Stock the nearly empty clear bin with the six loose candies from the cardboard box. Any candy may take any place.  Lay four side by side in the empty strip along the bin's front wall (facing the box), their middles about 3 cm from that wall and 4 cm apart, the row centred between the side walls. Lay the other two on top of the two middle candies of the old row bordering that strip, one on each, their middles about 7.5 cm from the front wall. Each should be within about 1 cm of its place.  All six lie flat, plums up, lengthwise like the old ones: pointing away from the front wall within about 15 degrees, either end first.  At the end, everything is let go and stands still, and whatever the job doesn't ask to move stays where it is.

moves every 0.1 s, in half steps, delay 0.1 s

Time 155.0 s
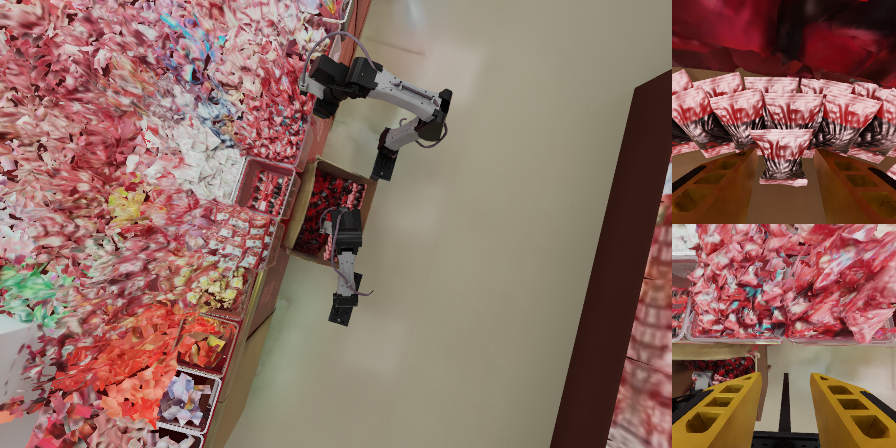C586 R485733362452587513526500597040 L509853263500600498525502597046

hold
hold
L499502498500500500495
L499502498500500500495
L499500496500500500495
L499500496498500499495
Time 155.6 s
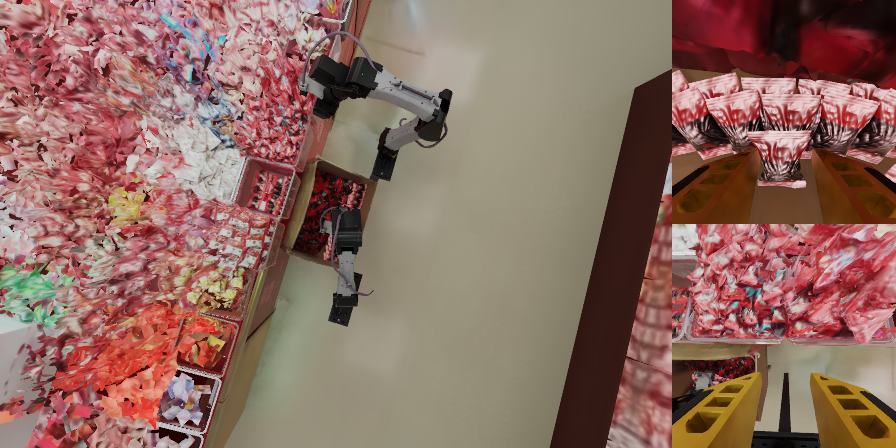C586 R485733362452587513526500597040 L509853263500600499526501597041

L498500494498500499495
L498500494498500499495
L499500496500500500495
L500502494498500501495
L500502492498500499495
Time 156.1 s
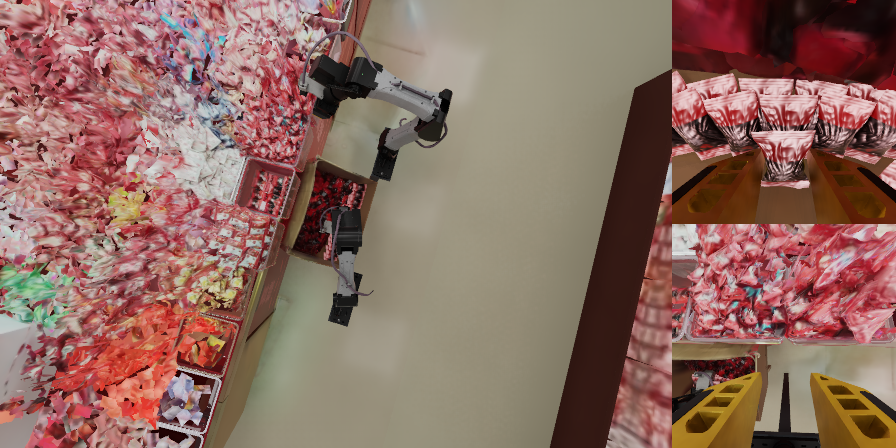C586 R485733362452587513526500597040 L509853264500600499526501597034

L500502492498500499495
L500502494498500501495
L501500496498500501508
L501502496
hold
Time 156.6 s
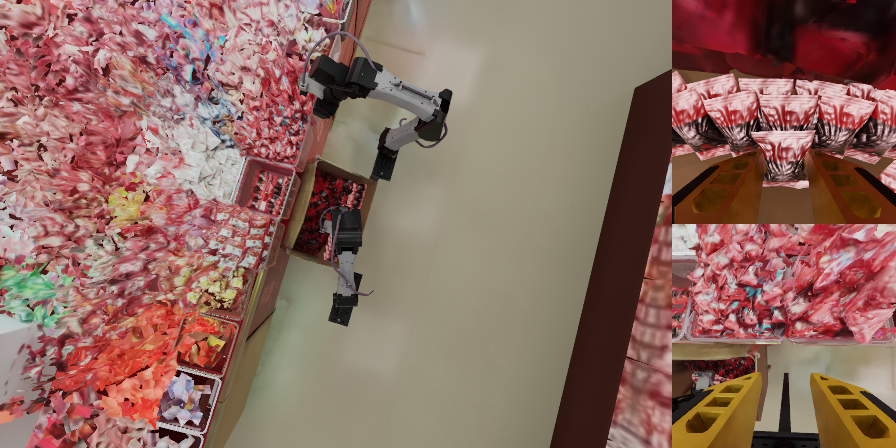C586 R485733362452587513526500597040 L509853264500600499526501597031

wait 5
L499476496
L498452499501502502500
L494422502503504503500
L494398521510504505500
L489382539519504507500
L485376540521504508500
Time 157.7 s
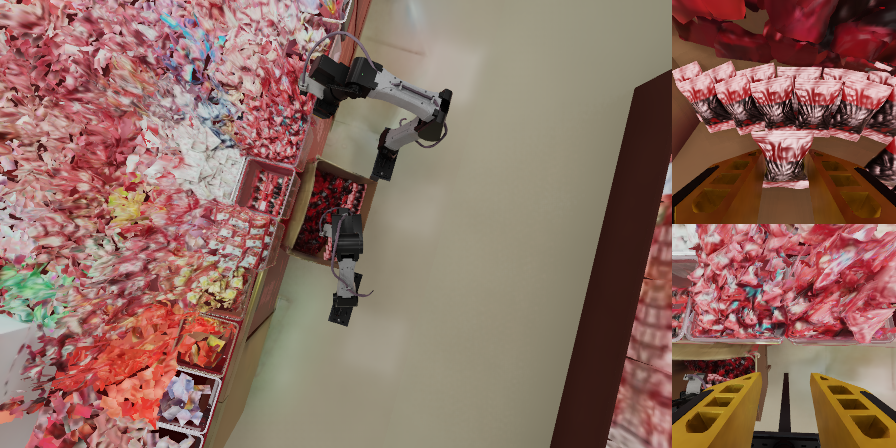C586 R485733362452587513526500597040 L508844258499600493526508596031

L480372525520504511500
L476370518520504511500
L471366515521504512500
L464364513521502514500
L460364512524502516500
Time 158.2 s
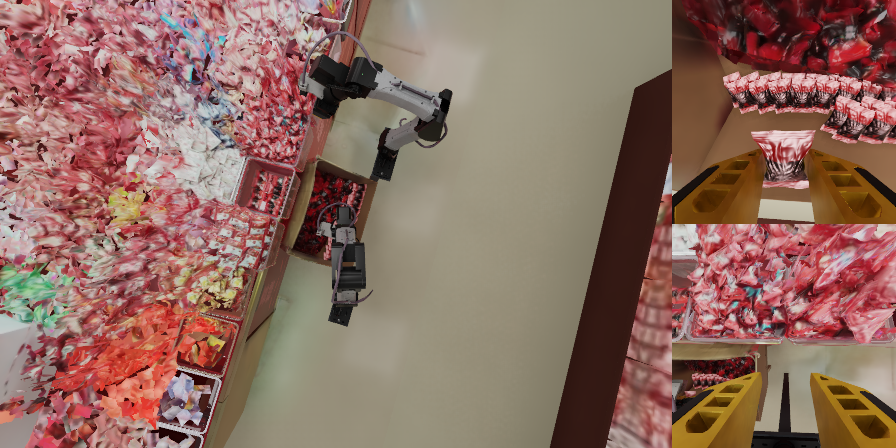C586 R485733362452587513526500597040 L506822258494600497528505596031

L457364511524504516500
L453362519522506516500
L448356535524508518500
L442350562531512520500
L438348569531514520500
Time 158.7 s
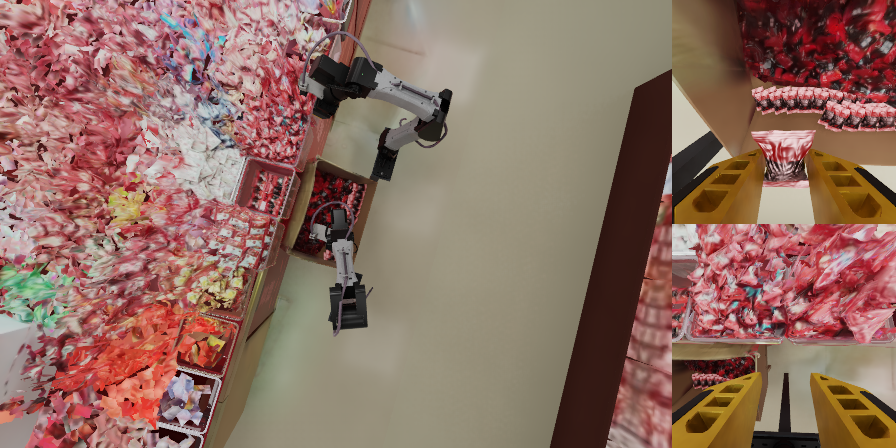C586 R485733362452587513526500597040 L498795256485599502529502596031

L434352572529518520500
L432356577527522519500
L430360584527524519500
L428364587525526520500
L424378586520524519500
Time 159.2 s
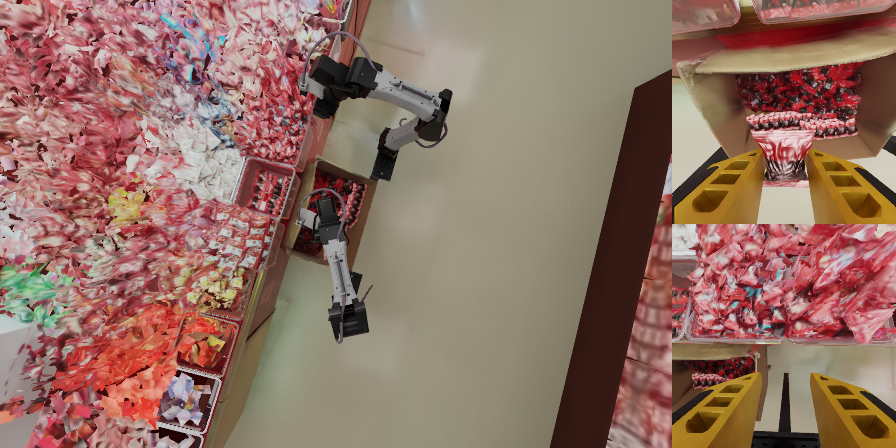C586 R485733362452587513526500597040 L486770270477596516538494592031

L421386583519522519500
L420406573515514516500
L425422561515508514500
L429436549512504513500
L428444545512498511500
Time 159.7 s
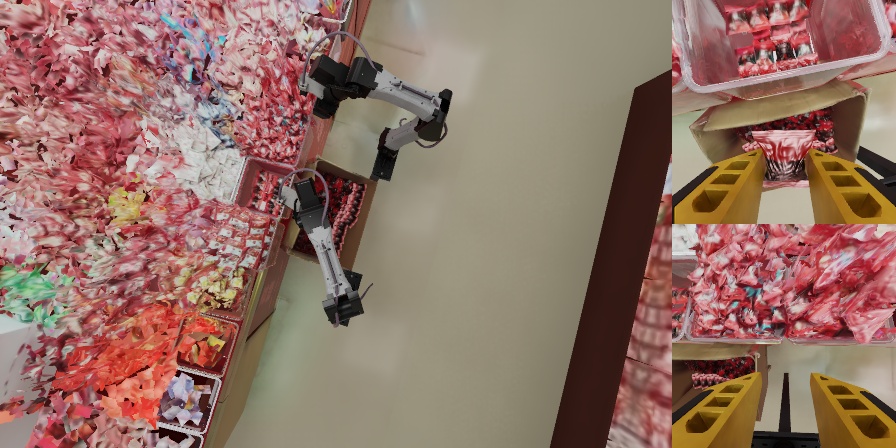C586 R485733362452587513526500597040 L471756285471592525546491589031

L429450541511494509500
L435454535511492509500
L451460525511494507500
L458460521511494507500
L462460518511494507500
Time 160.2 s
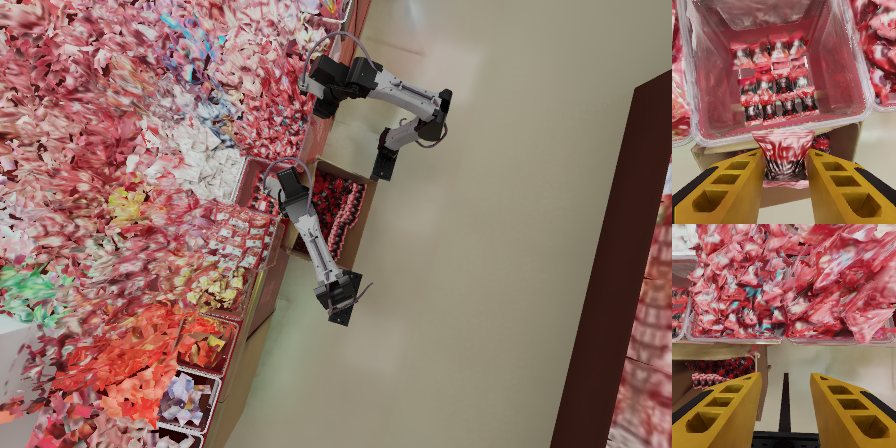C586 R485733362452587513526500597040 L460753292468592524542491590031

L463462516511494507500
L466462513511494507500
L470462511511494507500
L472462511511494507500
L472462511511494507500
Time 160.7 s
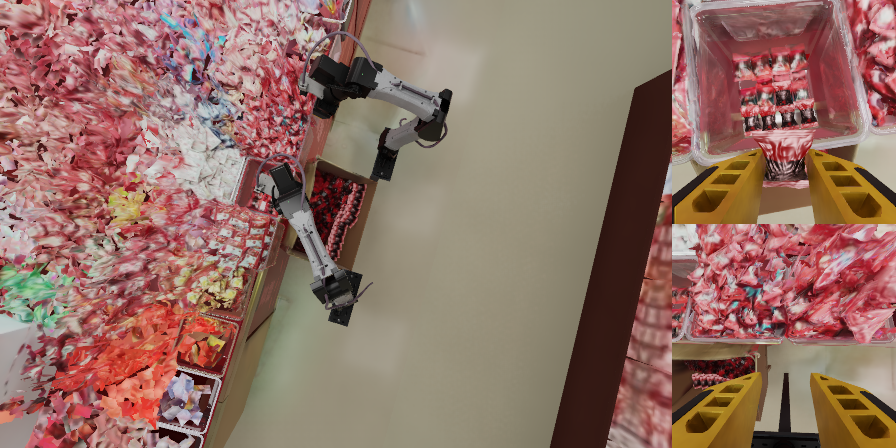C586 R485733362452587513526500597040 L455753294466591524539490591031

L472464511511492507500
L473464508510494505500
L481464506508494506500
L485462505510496505500
L487462504511496507500
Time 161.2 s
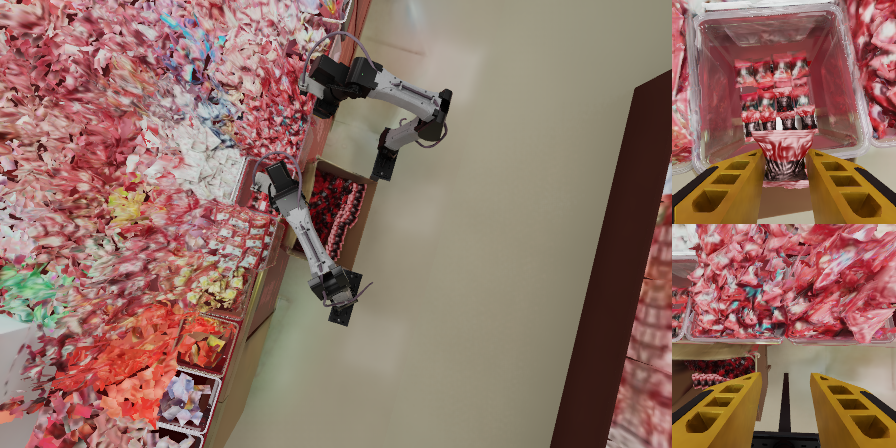C586 R485733362452587513526500597040 L452753295466591523538491592031

L489462504510496505500
L489462504510496505500
L489462505512496505500
L490470503510498505500
L494478500507498504500
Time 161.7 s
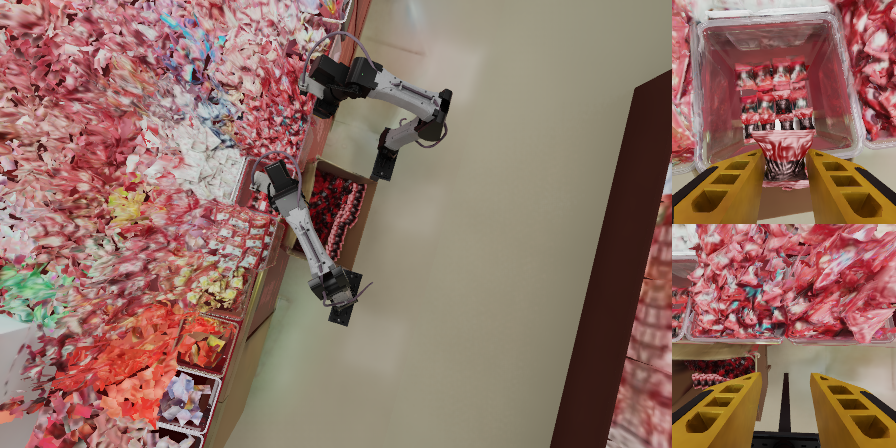C586 R485733362452587513526500597040 L451751296465590524537490592031

L496478501506498505500
L498480501505500503500
L498480501505500503500
L500486500
L502488499
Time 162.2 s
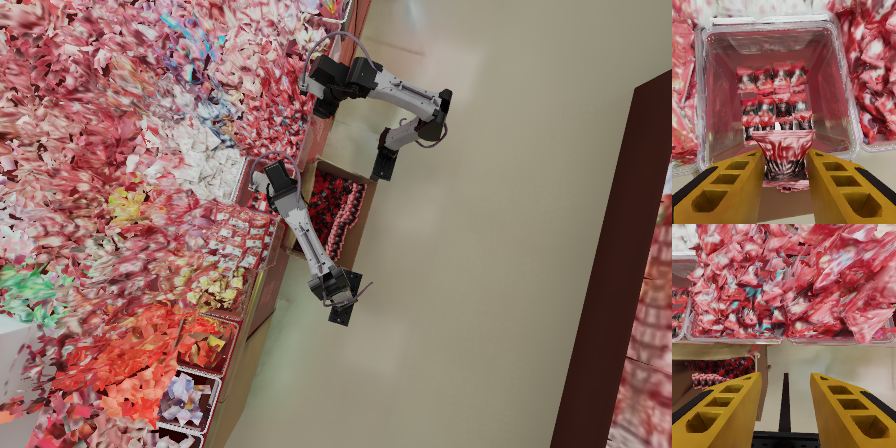C586 R485733362452587513526500597040 L450750296463590525536489593032

L502490499
L500494500
hold
hold
hold
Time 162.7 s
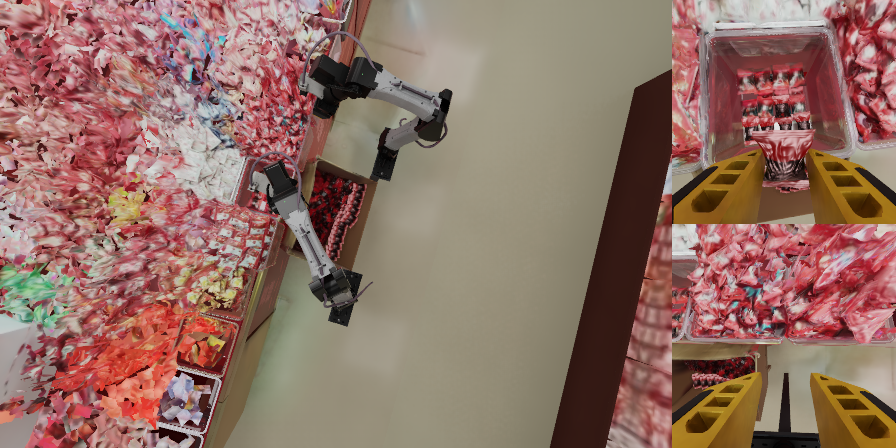C586 R485733362452587513526500597040 L451748296463589526536488592032

L478522505496502489500
L458542507495502476500
L459556509492502475500
L472596511483506465500
L483612514481508460500
L490594516487508466500
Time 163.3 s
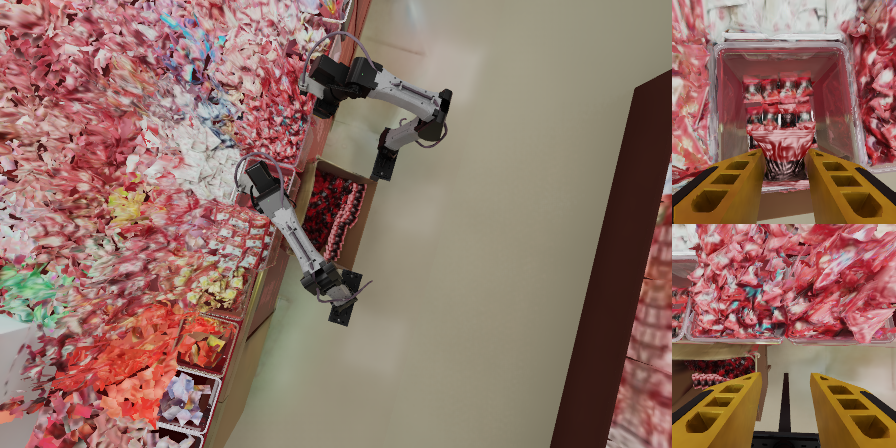C586 R485733362452587513526500597040 L441751296470592524532486594032

L494598508486506467500
L501602504481506466500
L501610502480506469500
L503620495477504472500
L506610492478504475500
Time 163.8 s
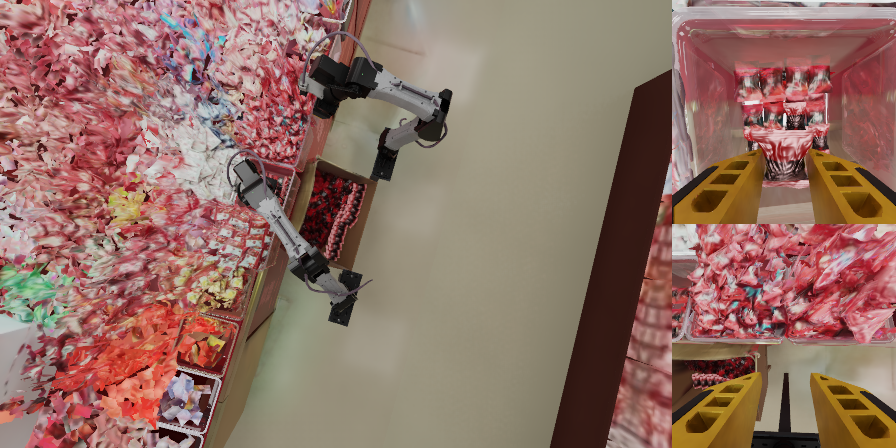C586 R485733362452587513526500597040 L437765296485598515530490595032

L508598493481504481500
L511574496487504485500
L511570496490502486500
L513576494490502486500
L514580491487502485500
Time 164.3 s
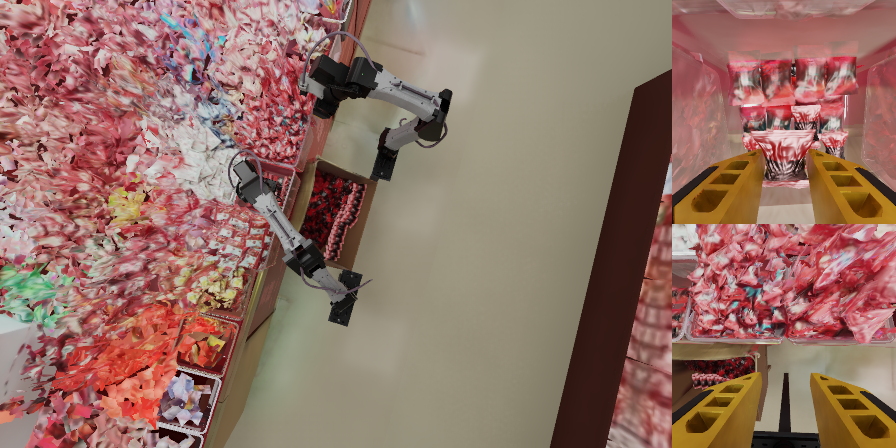C586 R485733362452587513526500597040 L436774296489599510530493595032

L519586486484502482500
L519586486485502484500
L519584486486502483500
L521578485486502483500
L521578485486502483500
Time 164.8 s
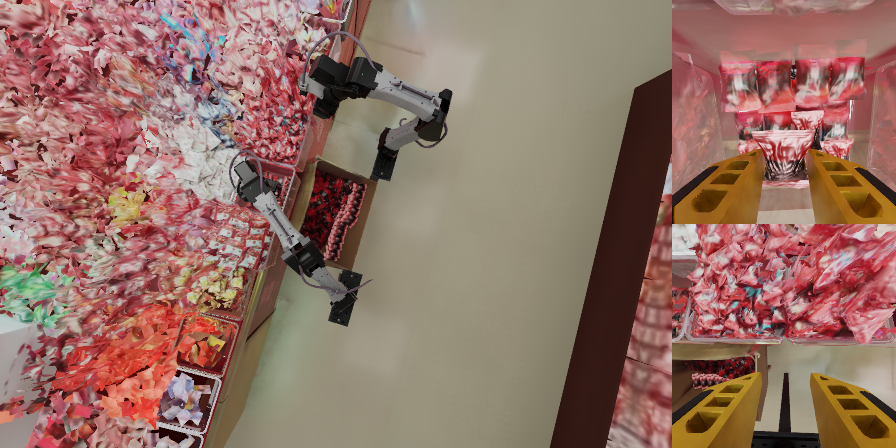C586 R485733362452587513526500597040 L436778296490599509529494595032

L521578485487502485500
L521582485487502485500
L522578483485502484500
L522568485487502485500
L521564485487502485500
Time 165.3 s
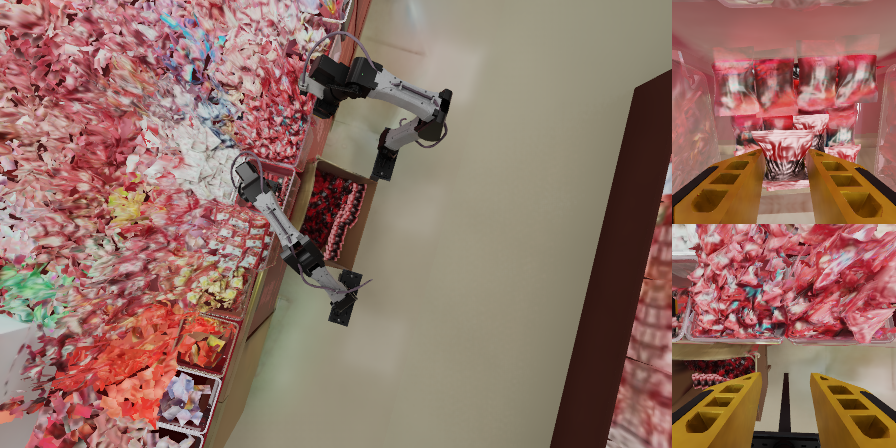C586 R485733362452587513526500597040 L436781296490599508529495595032

L521562485487502485500
L521560485487502485500
L521560485489502485500
L519550486490502486500
L514530491493502492500
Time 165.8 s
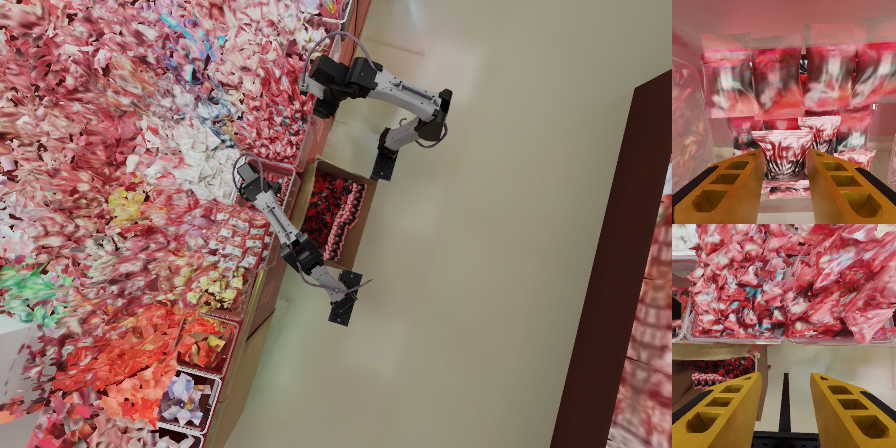C586 R485733362452587513526500597040 L437787295494600505529497596032

L507510496
L504502499
hold
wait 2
L500498500500500500514
L500498500500500500508
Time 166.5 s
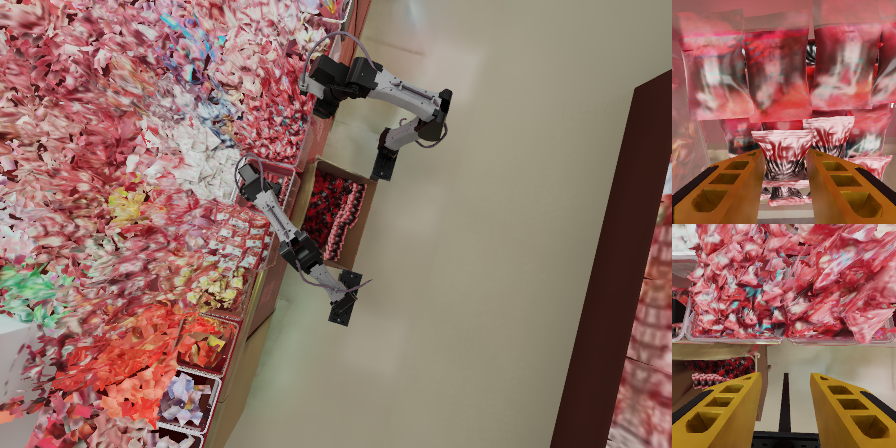C586 R485733362452587513526500597040 L438789294496600503530498595035

hold
hold
hold
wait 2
L499484502
L497470503502500501500
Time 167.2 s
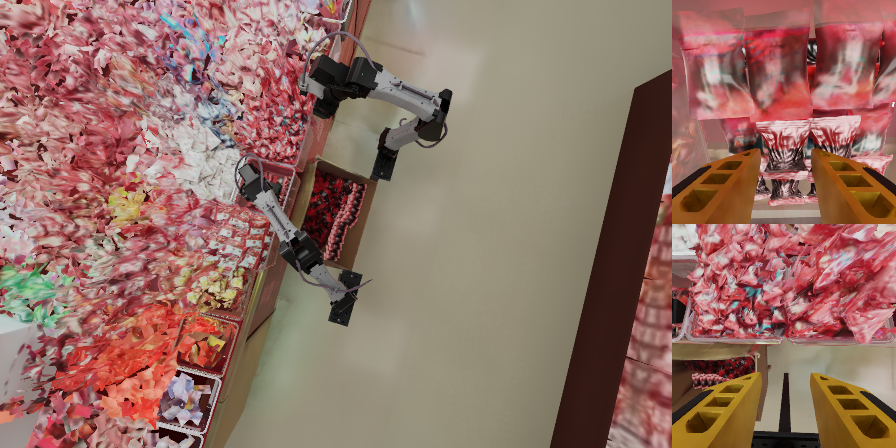C586 R485733362452587513526500597040 L439789294497600502530499595040

L493454511507500504500
L490444516511500507500
L492432515513500509500
L493420517516502510500
L496400520523502514505
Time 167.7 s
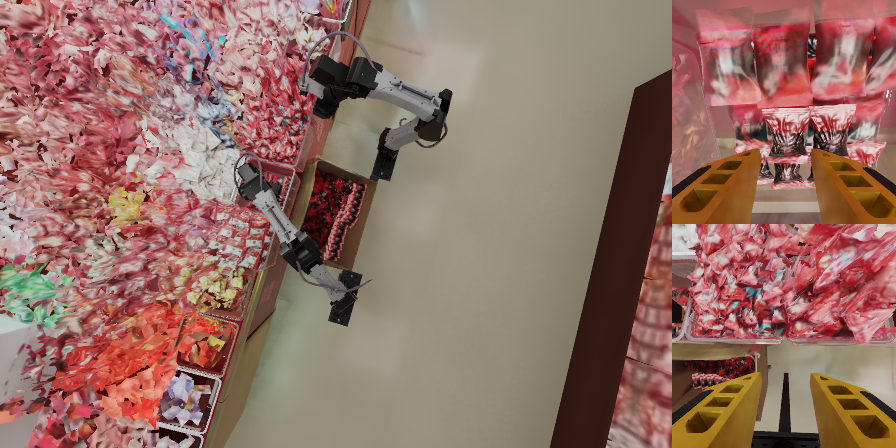C586 R485733362452587513526500597040 L439785293498600502530499595040

L498380526529502518505
L507356523533502525500
L513346521535502533500
L529348512531502539506
L545360505526502542506
